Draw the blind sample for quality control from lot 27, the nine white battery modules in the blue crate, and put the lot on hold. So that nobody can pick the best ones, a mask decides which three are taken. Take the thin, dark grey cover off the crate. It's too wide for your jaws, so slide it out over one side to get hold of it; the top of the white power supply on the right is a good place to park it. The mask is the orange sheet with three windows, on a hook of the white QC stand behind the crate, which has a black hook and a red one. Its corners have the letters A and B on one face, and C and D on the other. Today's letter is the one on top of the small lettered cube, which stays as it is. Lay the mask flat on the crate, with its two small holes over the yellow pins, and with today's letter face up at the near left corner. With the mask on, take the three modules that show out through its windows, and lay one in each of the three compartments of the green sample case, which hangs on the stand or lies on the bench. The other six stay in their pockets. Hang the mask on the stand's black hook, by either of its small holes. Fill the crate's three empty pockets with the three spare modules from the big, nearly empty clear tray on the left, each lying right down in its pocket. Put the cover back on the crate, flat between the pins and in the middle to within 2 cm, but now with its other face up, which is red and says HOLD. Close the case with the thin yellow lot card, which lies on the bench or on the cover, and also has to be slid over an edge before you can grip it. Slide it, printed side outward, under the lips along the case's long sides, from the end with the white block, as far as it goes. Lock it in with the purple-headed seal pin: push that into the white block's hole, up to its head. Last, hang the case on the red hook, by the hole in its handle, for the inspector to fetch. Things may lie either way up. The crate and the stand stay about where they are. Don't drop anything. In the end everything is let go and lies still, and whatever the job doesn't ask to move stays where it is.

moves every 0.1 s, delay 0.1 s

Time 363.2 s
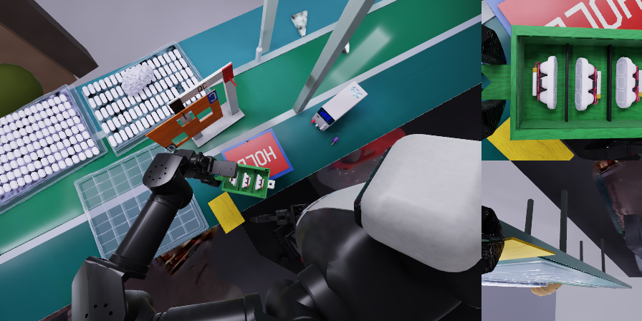C579 R512728226405529489471404496000e646662240 L483693273529596494486499401038e448597199

L532497527503484497490e501499518
L527499521502484499490e501499518
L523501514500485501490e502499518
L519503506499487503490e502500517
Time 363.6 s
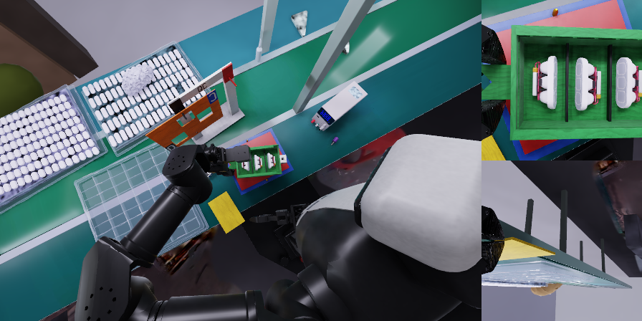C579 R512728226405529489471404496000e646662240 L494693284531595506512502401038e449596205

L514504501499489504490e502500516
L510504495498491505490e502500514
L506504493497493506490e502500513
L505503493498495505490e502500512
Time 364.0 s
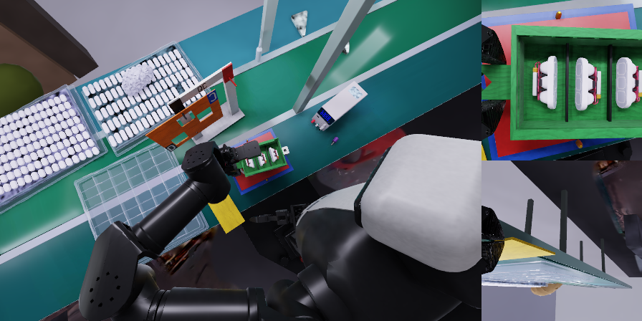C579 R512728226405529489471404496000e646662240 L498695283524597508528501404038e449596211

L504502494498497504490e502500508
L501501496e501500505
Le500500502
hold
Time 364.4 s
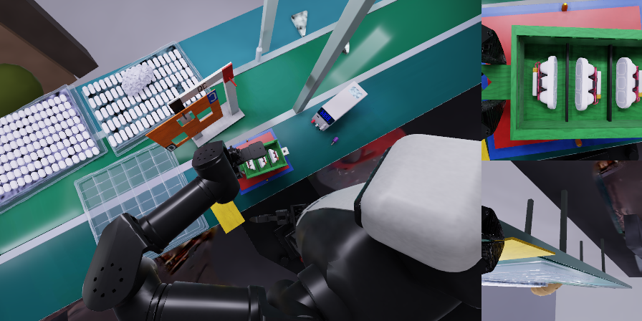C579 R512728226405529489471404496000e646662240 L499696281519598506532500405038e450596214

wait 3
L501502501
L501504501
L500506500
L499506500
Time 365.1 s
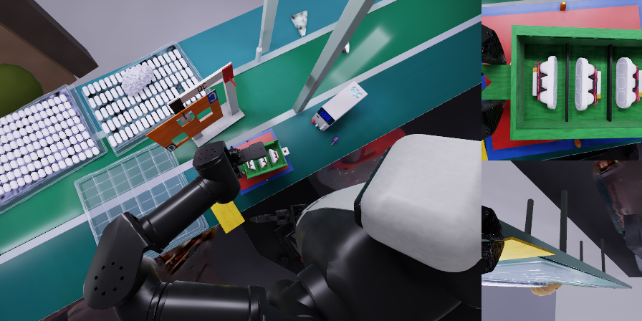C579 R512728226405529489471404496000e646662240 L499697281519598506532500405038e450597214

L500505499
L500505500
L500505500
L500505500
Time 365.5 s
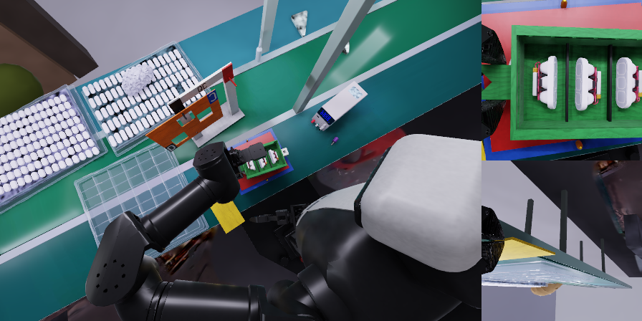C579 R512728226405529489471404496000e646662240 L499698281519598506532500405038e450597214

L500505500
L500505500
L500505500
L500505500
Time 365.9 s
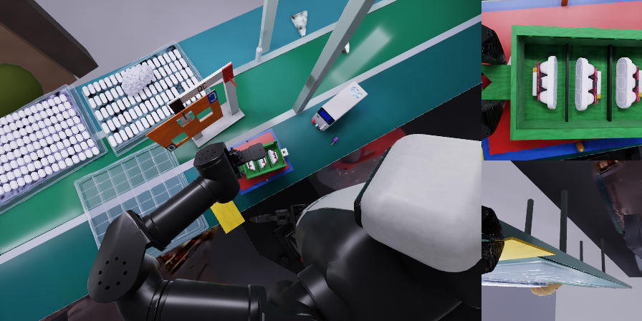C579 R512728226405529489471404496000e646662240 L499700281519598506532500405038e450598215

L500504500
L500503500
L500503500
L499503500
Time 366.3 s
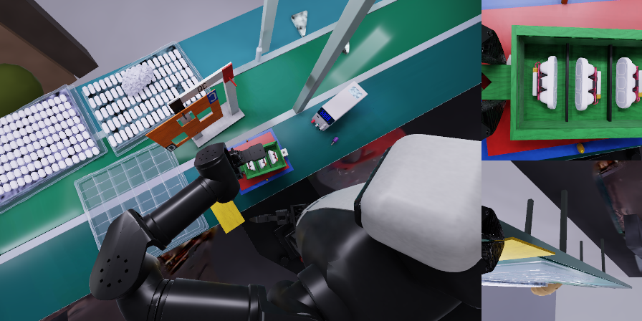C579 R512728226405529489471404496000e646662240 L499701281519598506532500405038e450599215

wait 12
L500501500
L500500500
hold
hold
hold
hold
R497502500499500507526
R495504500498500514526
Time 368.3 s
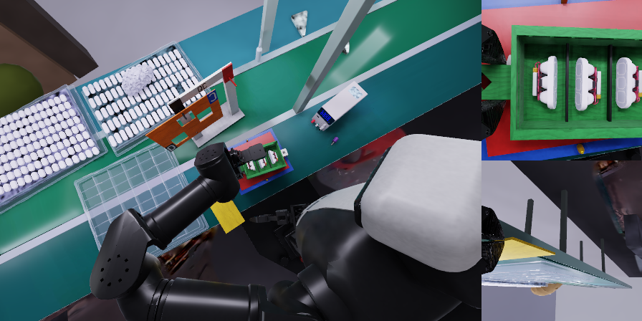C579 R511728226404527489473404497002e645662240 L499701281519598506532500405038e450599215

R495509500498500515522
R495509499498500515509
R490507498498500511500e469510512
R486506498499499506500e472508512
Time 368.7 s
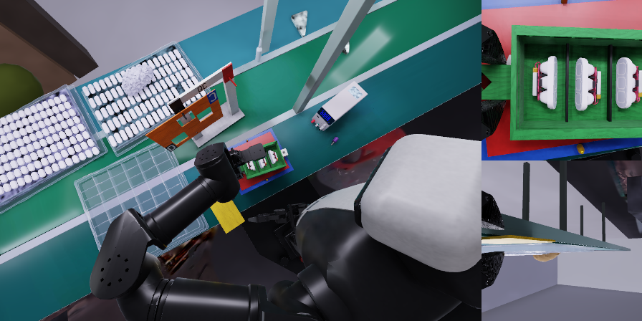C579 R510730226401505489495400500025e636665242 L499701281519598506532500405038e450599215

R487501497500499504500
R487500498
R487501497
R486499498
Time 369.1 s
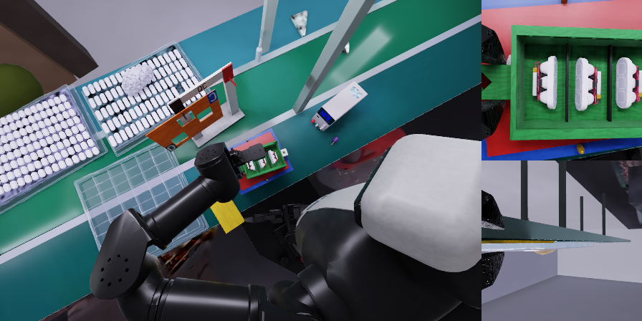C579 R505731226401501489499400500025e628667244 L499701281519598506532500405038e450599215

R488499498e489502508
R490499498e490502510
R493499496
R496500497
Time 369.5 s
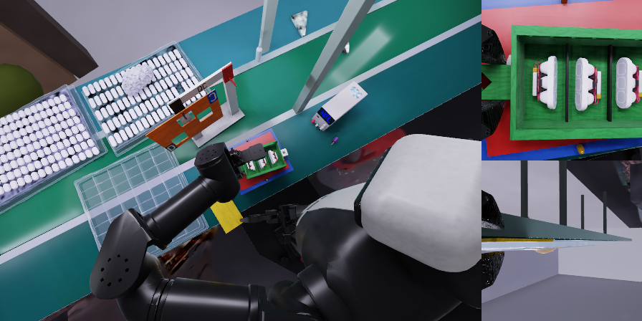C579 R500731225401500489500400500025e624668246 L499701281519598506532500405038e450599215

R497500499500500500475
R498500500500500500475
R499500500500500500482
hold
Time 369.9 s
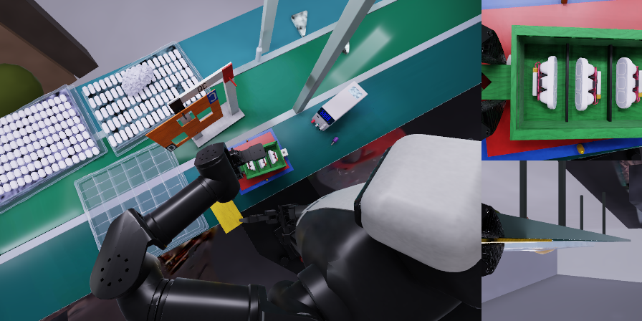C579 R500731225401500488500400500004e623668246 L499701281519598506532500405038e450599215

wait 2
R500494498
R501488497
R502485496
R503486494e512500506
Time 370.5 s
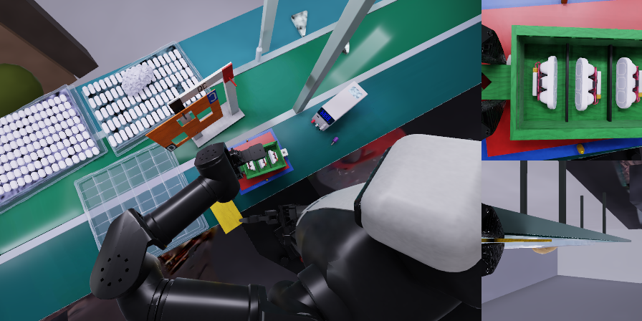C579 R500728225401501489499400500004e626668246 L499701281519598506532500405038e450599215

R503486492e511500507
R503487490
R501491494
R501497498
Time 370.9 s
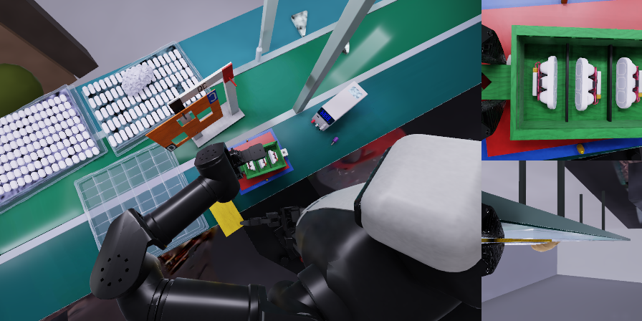C579 R501724223401501488499400500004e630668248 L499701281519598506532500405038e450599215

hold
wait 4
R508494498503498503497e507500503
R529478492510494511497e523498510
R554460482517489519497e541494518
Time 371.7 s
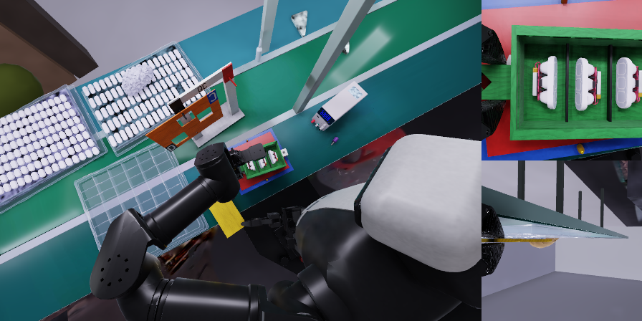C579 R504720222401497486504400496004e633667249 L499701281519598506532500405038e450599215

R572450470519485522497e550489522
R572449466515484522497e546486521
R553463474509489515497e531489514
R522484489503496506497e513495506
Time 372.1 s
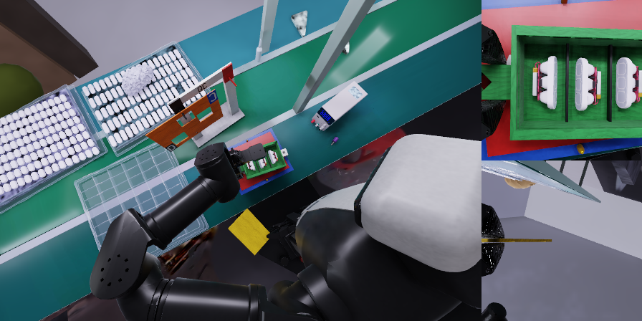C579 R529702211410474465535409477004e649664256 L499701281519598506532500405038e450599215

R505495497
R500498500
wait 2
R502497509499503500497e505498500
R509492533495511499497e518491498
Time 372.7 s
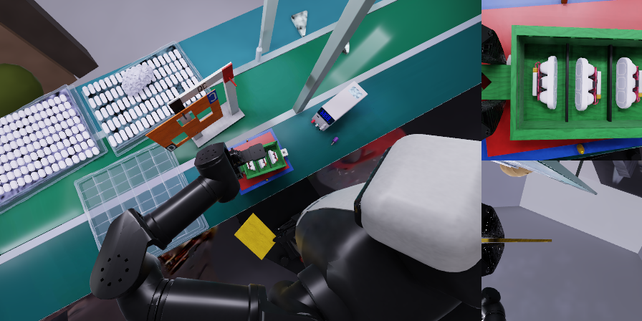C579 R533700210411472463538411476004e653662257 L499701281519598506532500405038e450599215

R522488565492521497497e535481496
R539486594490529495497e550468496
R558483612490534493497e558457498
R574479620491536492497e559446504
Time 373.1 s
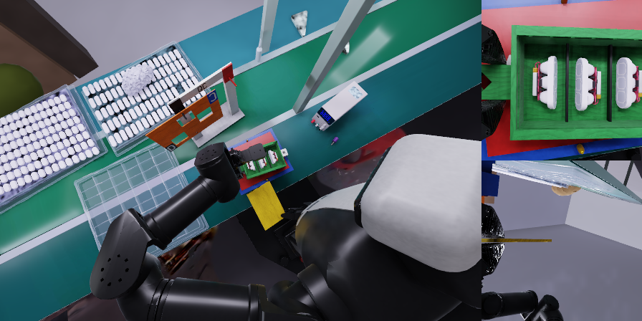C579 R544694240403474497526406477004e667652257 L499701281519598506532500405038e450599215

R582473617493535492497e554439512
R580467605495530493497e544437520
R568463588496524494497e534439527
R551463570496519495497e522446531
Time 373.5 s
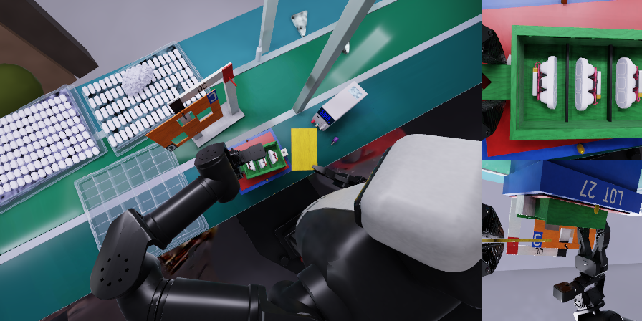C579 R576684286411487544504402479004e686630263 L499701281519598506532500405038e450599215

R534468551495514497497e513457531
R520476532495508498497e506469526
R509486517497504499497e502482517
R503493506e500493507
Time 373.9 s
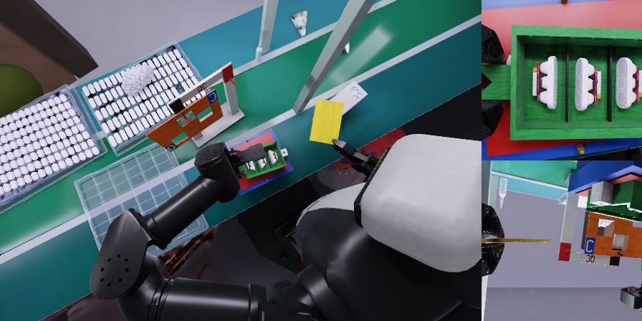C579 R589673305420495560496401486004e692614273 L499701281519598506532500405038e450599215

R500498501
hold
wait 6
R500500501484499513497
R500500501467498526497
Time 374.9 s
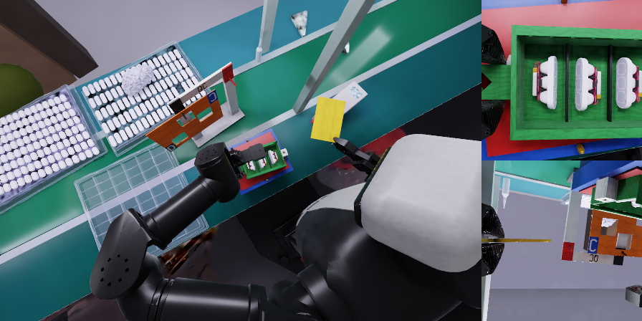C579 R589673306421495561500400491004e692612276 L499701281519598506532500405038e450599215

R500496502462497530497
R500498502462497530497
R501501502462497529497
R502501503463498529497
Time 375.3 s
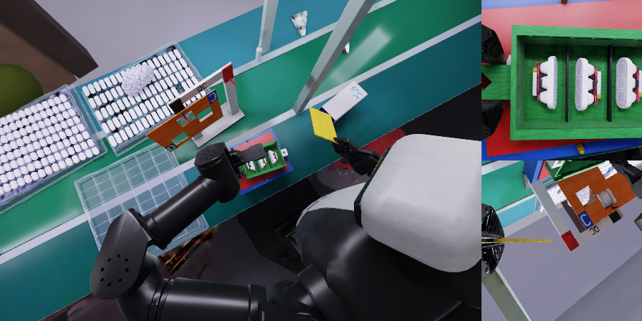C579 R589672306421495561540420545004e689608288 L499701281519598506532500405038e450599215

R502501504462498529497
R503503503461498529497
R502502504461499530497
R502503503462499529497
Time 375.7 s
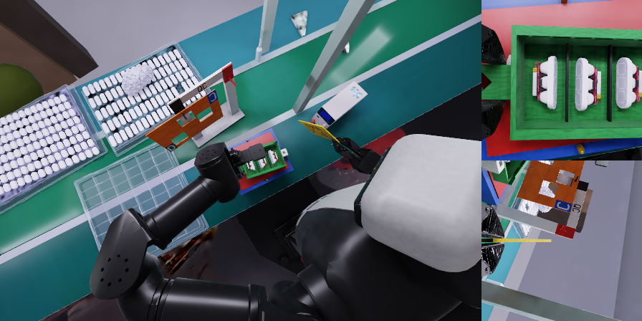C579 R589671306420495560560480578004e689614282 L499701281519598506532500405038e450599215

R502503501462498530497
R501504500461498530497
R500505498461498529497
R499503496460497530497
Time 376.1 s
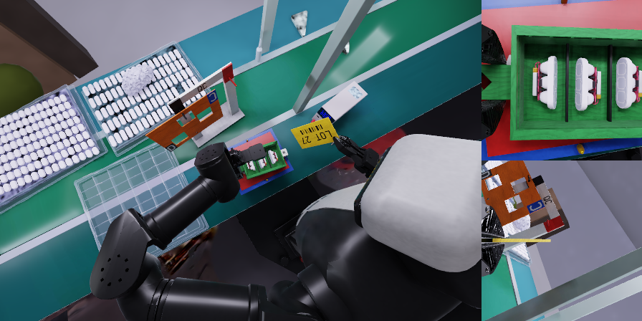C579 R589672308421494561552548571004e687625278 L499701281519598506532500405038e450599215

R500502496457496533497
R502501497451497536497
R505501496461498529497e506475515
R507497494469500523497e506480509
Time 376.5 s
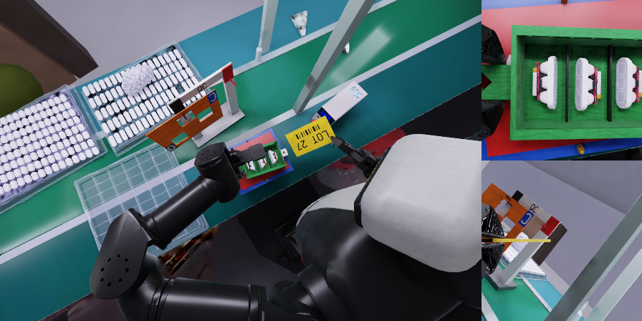C579 R587674308420495559532581550004e685625284 L499701281519598506532500405038e450599215

R508493494479502517497e504486505
R505493497490502509497
R501498499497501502497
hold
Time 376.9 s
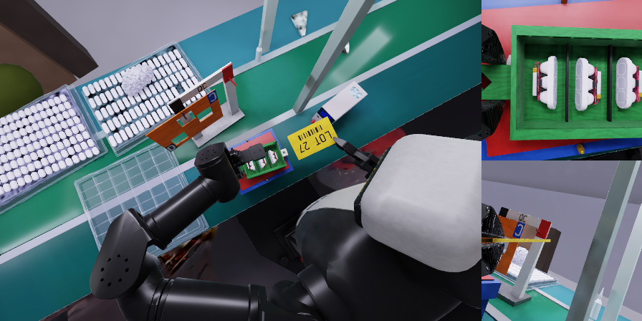C579 R589672307421494561517594530004e686621285 L499701281519598506532500405038e450599215

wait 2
R496512495494502503497e499510492
R484535486483506510497e495531472
R476549481475510516497e490545455
R481538486480511515497e489537459
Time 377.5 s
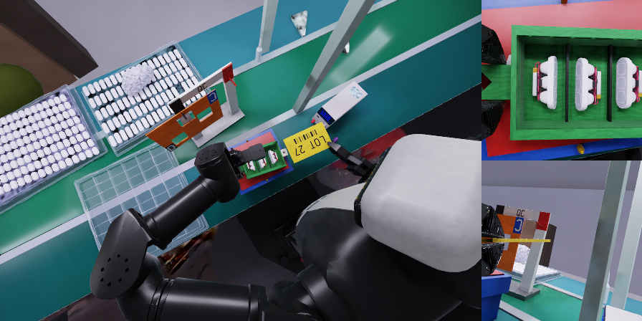C579 R585682303425498566509599513004e685627280 L499701281519598506532500405038e450599215

R493515496492506507497e494517479
R499503500
hold
hold
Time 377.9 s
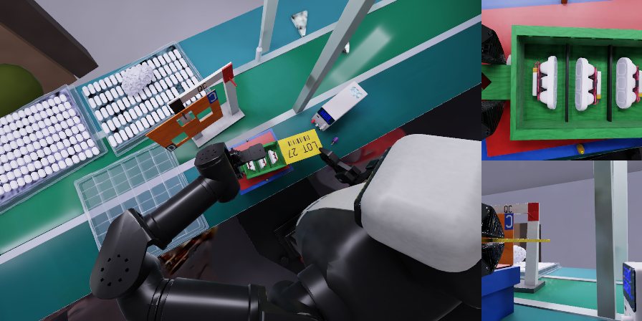C579 R581688301430499571500600500004e683635270 L499701281519598506532500405038e450599215

hold
R499507501
R499512501500501498497
R499509502
R499505501
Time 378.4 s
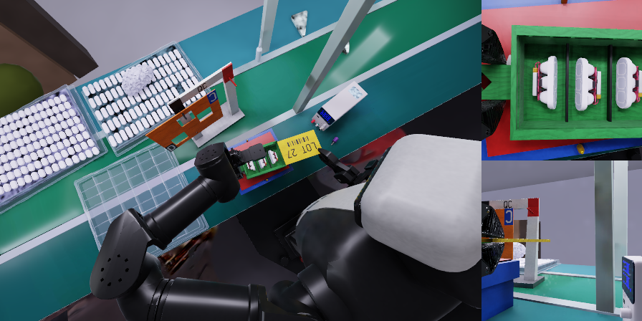C579 R581691301430501572501600500004e682636270 L499701281519598506532500405038e450599215

R499506500
R494504498
R489502497
R487501496
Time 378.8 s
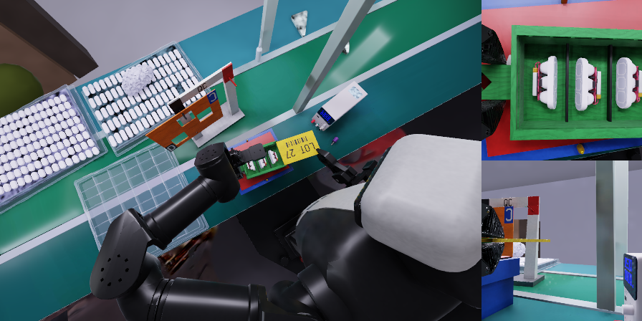C579 R580692301430500572501600501004e681638269 L499701281519598506532500405038e450599215

R488501495
R487501495
R486501495
R486501495
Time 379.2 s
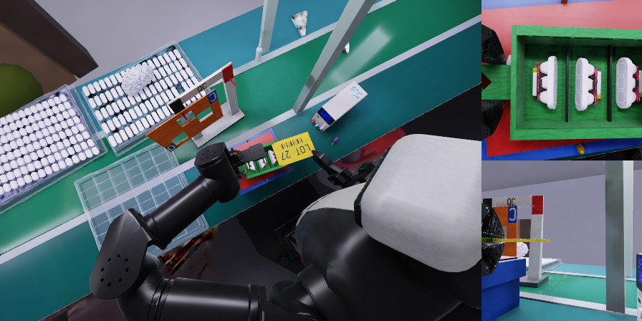C579 R575692299430501572501600501004e678642267 L499701281519598506532500405038e450599215

R486501495
R486501495
R487501495
R489501495499500501497
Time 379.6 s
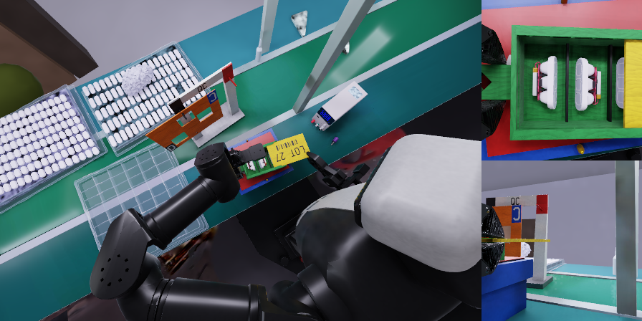C579 R569692297430501572501600501004e675646265 L499701281519598506532500405038e450599215

R490501496
R490501496
R491500497
R492500497
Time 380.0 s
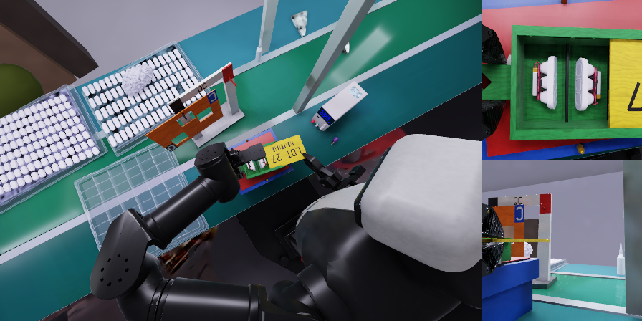C579 R566693296430501572501600500004e673648263 L499701281519598506532500405038e450599215

R493500497
R493500497
R494500498
R494500498
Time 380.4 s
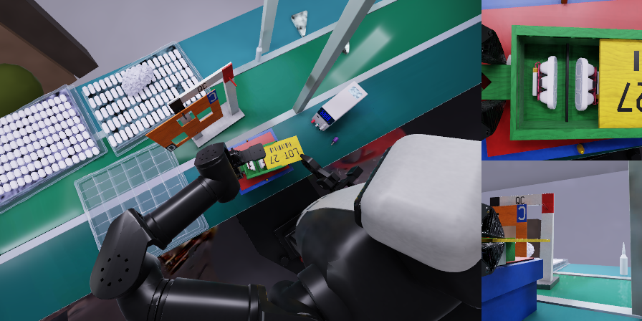C579 R563693295430501572501600500004e671650262 L499701281519598506532500405038e450599215

R495500498
R495501498
R495500498
R495500498
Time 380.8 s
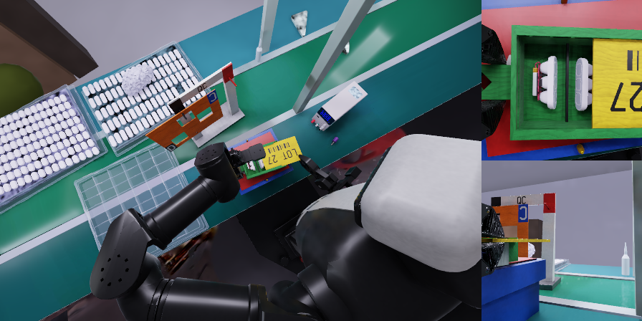C579 R561693294430500572501600500004e670651262 L499701281519598506532500405038e450599215

R495500498
R495500498
R496500498
R496500498
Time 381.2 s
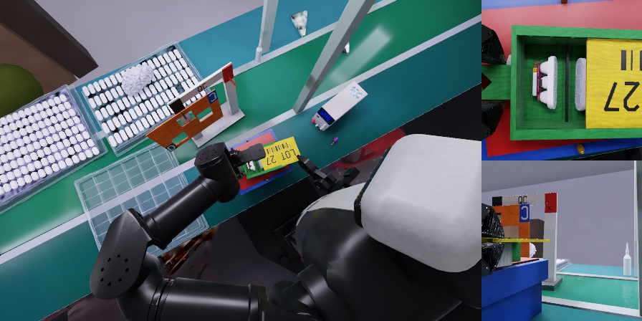C579 R560693294430501572501600500004e668652261 L499701281519598506532500405038e450599215

R495500498
R495500498
R496501499
R497500499
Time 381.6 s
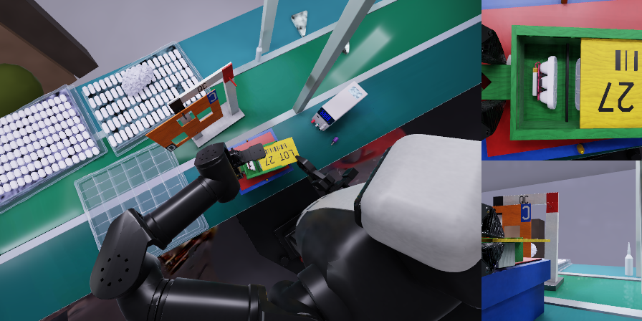C579 R558693293430501572501600500004e667653261 L499701281519598506532500405038e450599215

hold
hold
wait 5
R500500500500500501517
R500501500500500501517
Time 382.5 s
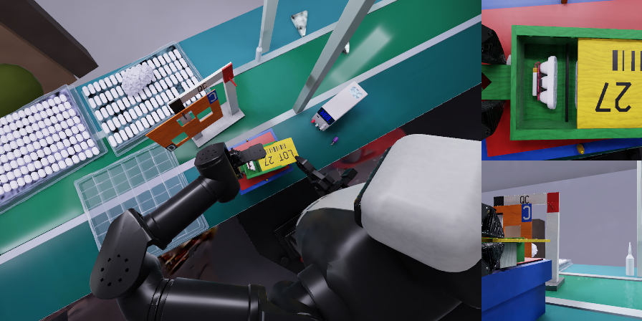C579 R558693293430500572500600500005e667653261 L499701281519598506532500405038e450599215

R501501501500500500515
R501500501500500500507
hold
hold
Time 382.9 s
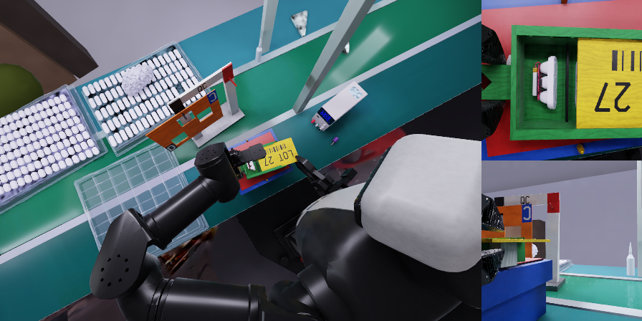C579 R558693293430500572500600500020e667653261 L499701281519598506532500405038e450599215

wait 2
R504500501
R507501502
R508501503
R507500503
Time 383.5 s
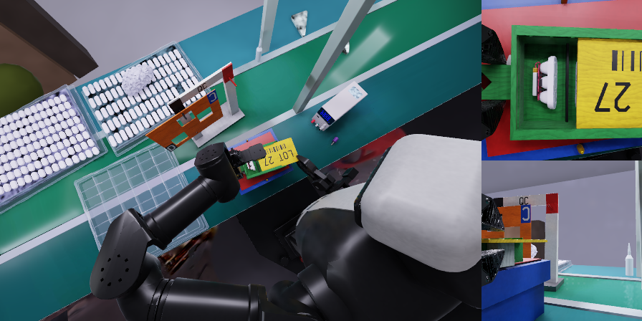C579 R559693294430500572500600500020e668652261 L499701281519598506532500405038e450599215

R506500502
R506500501
R505500501
R504500501
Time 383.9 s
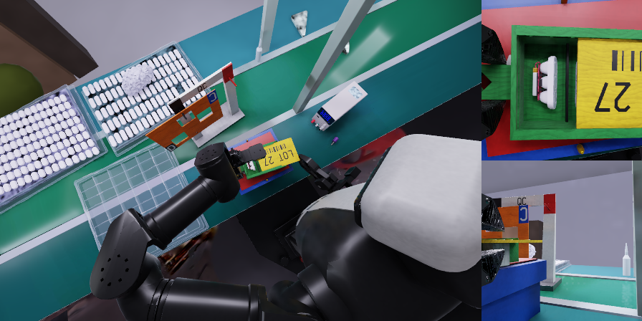C579 R562693294430500572500600500020e670651262 L499701281519598506532500405038e450599215

R504500501
R504501501
R504501502
R504500502
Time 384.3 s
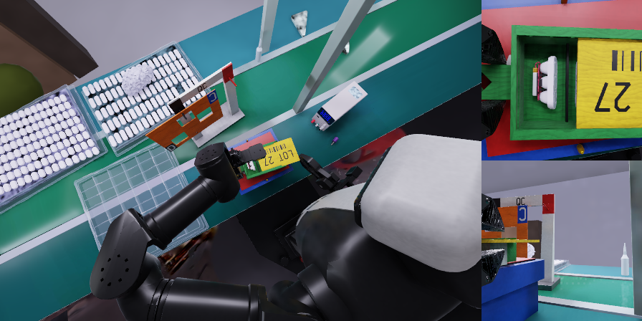C579 R563693295430500572500600500020e671650263 L499701281519598506532500405038e450599215

R505500501
R505500501
R504500501
R504500501
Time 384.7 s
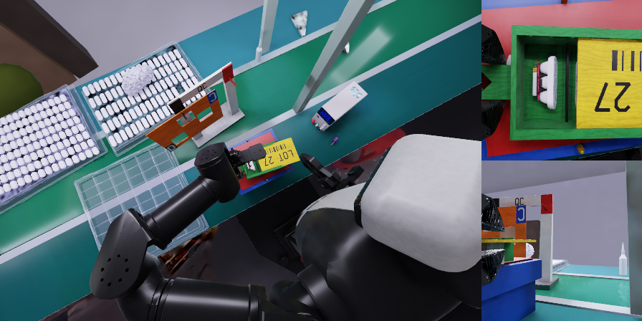C579 R565693295430500572500600500020e672649263 L499701281519598506532500405038e450599215

R504501501
R504501502
R502500501
hold
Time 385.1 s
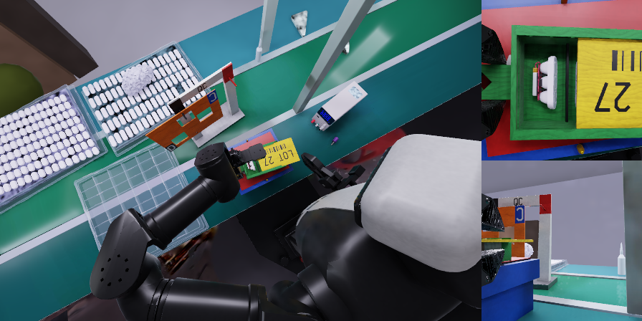C579 R566693296430500572500600500020e673648264 L499701281519598506532500405038e450599215

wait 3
R500497502501499500500e501499501
R499491506504498501500e503497503
R497482512509497501500e504496505
R494473516514495502500e505494508
